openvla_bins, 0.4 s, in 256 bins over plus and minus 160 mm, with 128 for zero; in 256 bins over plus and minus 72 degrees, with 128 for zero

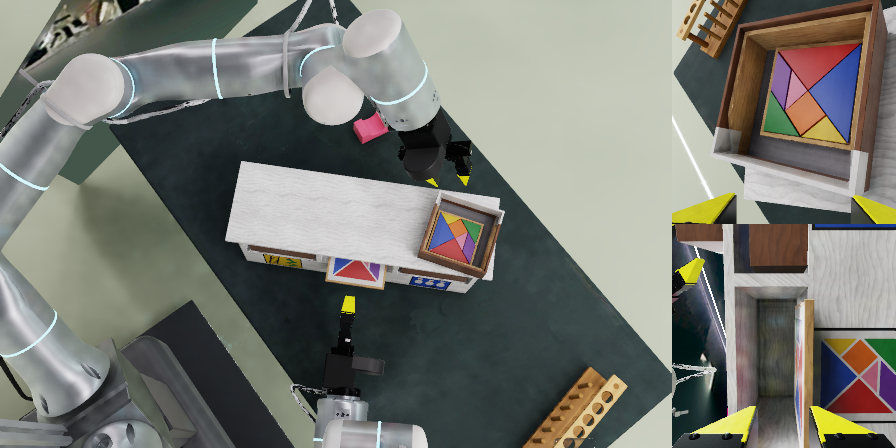R 24 161 1440, 14 -95 28, 0 28 96, 23. L 215 -88 1361, 44 55 71, -86 2 51, 50. Camera 1533, 0 -29 -96

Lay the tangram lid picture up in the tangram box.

129 129 129 128 128 128 72 128 128 128 128 128 128 150
